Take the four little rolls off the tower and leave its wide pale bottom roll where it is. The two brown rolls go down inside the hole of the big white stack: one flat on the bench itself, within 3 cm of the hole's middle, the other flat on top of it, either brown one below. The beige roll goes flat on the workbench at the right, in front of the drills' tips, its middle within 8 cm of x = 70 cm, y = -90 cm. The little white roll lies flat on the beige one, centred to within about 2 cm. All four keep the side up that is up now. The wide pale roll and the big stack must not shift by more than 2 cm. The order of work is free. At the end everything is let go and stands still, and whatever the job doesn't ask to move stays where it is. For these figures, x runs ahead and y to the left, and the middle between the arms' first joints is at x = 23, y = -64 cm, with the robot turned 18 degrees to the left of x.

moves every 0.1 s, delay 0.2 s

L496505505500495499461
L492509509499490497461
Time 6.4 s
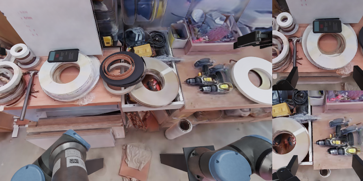C566 R598591336497588547600501505087 L394589319495588547600501508088

L482522521498477494462
L474530530497468491478
L467540539496459489492
L465542541495456488500
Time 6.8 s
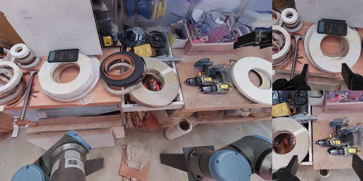C566 R598591336497588547600501505087 L390593324491589544597497526052

L464544542495454488500
L464543543496454489500
L463543542496454489500
L464543543496454489500
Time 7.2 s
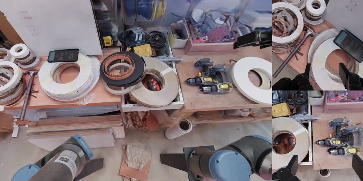C566 R598591336497588547600501505087 L377609339483593532567487573048

L464542543496454488500
L464542543496454488500
L464543542496454488500
L464543543496454488500
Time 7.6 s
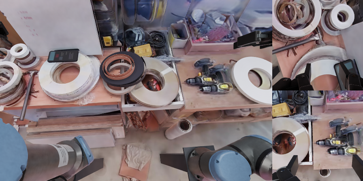C566 R598591336497588547600501505087 L364624354483597517513486598048

L464543542496454488500
L464543543496454488500
L469541538496464491500
L473538534497473493500
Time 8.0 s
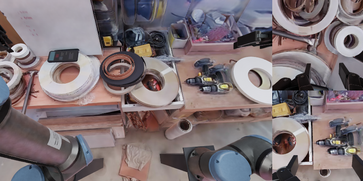C566 R598591336497588547600501505087 L350640369492600504455493589048

L483529521499487496500
L489523513500494498500
L496512505
L498507502
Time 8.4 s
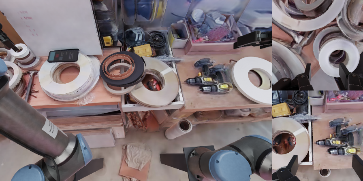C566 R598591336497588547600501505087 L342652380500600500430500571048

hold
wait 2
L500506500
L501512499
L502523498
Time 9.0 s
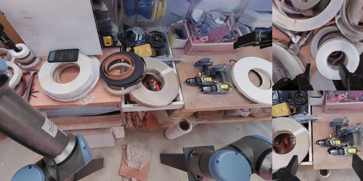C566 R598591336497588547600501505087 L341655380500600500430500571048

L502528498
L501527499
L501521499
L501513500500500500460
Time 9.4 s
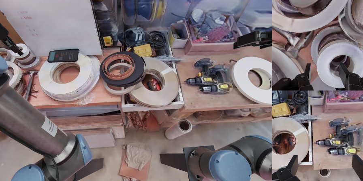C566 R598591336497588547600501505087 L341662380500600500430500571048

L501508500500500500460
L500501500500500500460
L501498499499500500469
L501487496499500500473
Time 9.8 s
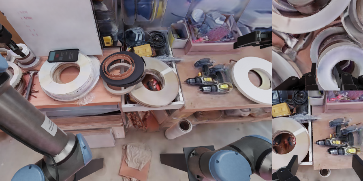C566 R598591336497588547600501505087 L341666380500600500430500571029

L502477494500500500473
L501474494501500500473
L501478495
L500488497
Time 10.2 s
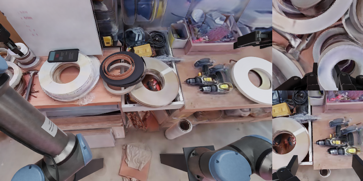C566 R598591336497588547600501505087 L342662378500600499430501571026

L500493499
L500497500
L500497501
L500498500
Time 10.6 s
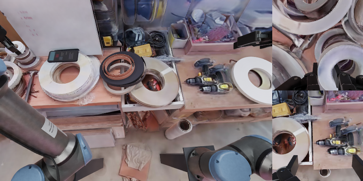C566 R598591336497588547600501505087 L342658377500600500430500571026

hold
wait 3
L504498495
L508498490
L520496476
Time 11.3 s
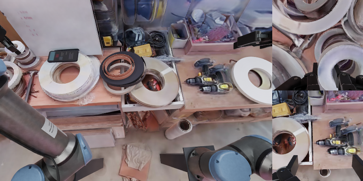C566 R598591336497588547600501505087 L342658377500600500430500571026

L529495466
L547493460
L559494463
L570496474
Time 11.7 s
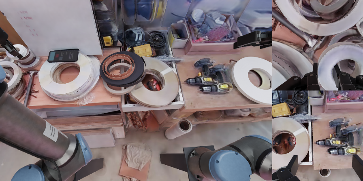C566 R598591336497588547600501505087 L350657368500600500430500571026

L573499483
L575500490
L575500490
L575499491
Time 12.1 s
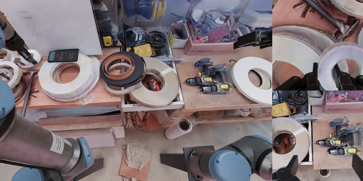C566 R598591336497588547600501505087 L374655359500600500430500571026

L575500491
L576500491
L575500491
L574500491
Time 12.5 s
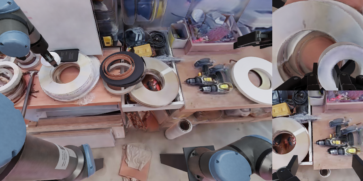C566 R598591336497588547600501505087 L402655356500600500430500571026

L573500491
L562506492
L551511493
L529522496
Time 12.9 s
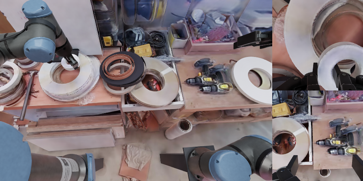C566 R598591336497588547600501505087 L428655353500600500430500571026

L516528498
L504526499
L503520499
L501511499
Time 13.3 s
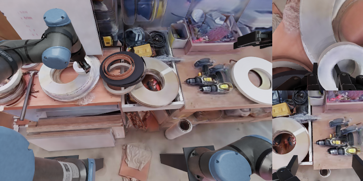C566 R598591336497588547600501505087 L439662352500600500430500571026

L501507500
L501502500499500500522
L501502500499500500522
L500501500499500500522
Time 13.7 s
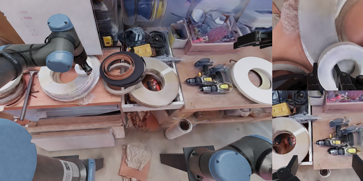C566 R598591336497588547600501505087 L439666352500600500430500571026

L500501500500500500514
hold
hold
hold
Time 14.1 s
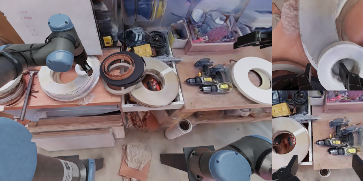C566 R598591336497588547600501505087 L439666352500600500430500571048

hold
L500492500
L500484500
L491472501
L481466503
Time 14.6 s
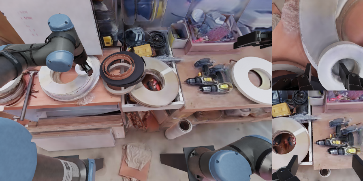C566 R598591336497588547600501505087 L439665352500600500430500571048

L457475506
L440487509
L424498510
L422499511
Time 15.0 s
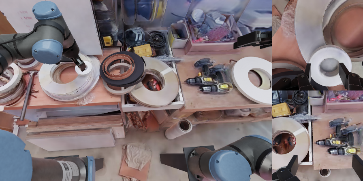C566 R598591336497588547600501505087 L430656353500600500430500572048

L420500510
L420500510
L420500510
L420501511
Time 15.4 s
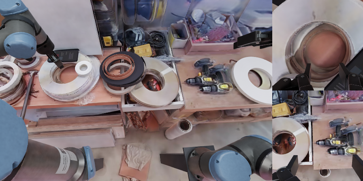C566 R598591336497588547600501505087 L401655356500600500430500571048

L419501511
L420500512
L424501522
L428502533
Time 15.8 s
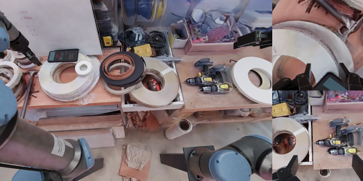C566 R598591336497588547600501505087 L372655360500600500430500571048

L441505545
L451506548
L471510537
L482513523
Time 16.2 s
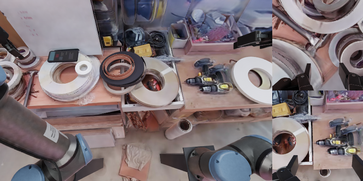C566 R598591336497588547600501505087 L348656372500600500430500571048

L494511507
L497505504
hold
hold
